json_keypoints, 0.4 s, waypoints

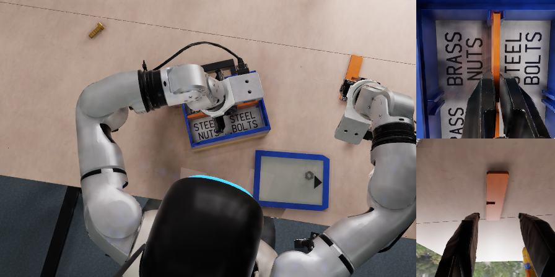R 390 -200 64, 41 -1 -91, 0 100 -1, 37. L 283 28 58, 19 -35 -92, -86 -51 2, 5. Camera 56 7 920, 17 6 -98, 30 -95 0
{"right": {"points": [341.8, -199.2, 174.1, 390.4, -229.0, 64.7, 390.6, -171.7, 64.1]}, "left": {"points": [261.0, 70.0, 168.0, 272.8, 21.4, 58.2, 294.1, 34.0, 57.7]}}

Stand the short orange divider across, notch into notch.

{"right": {"points": [345.9, -198.1, 152.2, 394.9, -230.6, 42.8, 394.3, -166.5, 42.3]}, "left": {"points": [260.8, 69.8, 167.5, 274.8, 22.5, 57.7, 292.0, 32.7, 57.3]}}
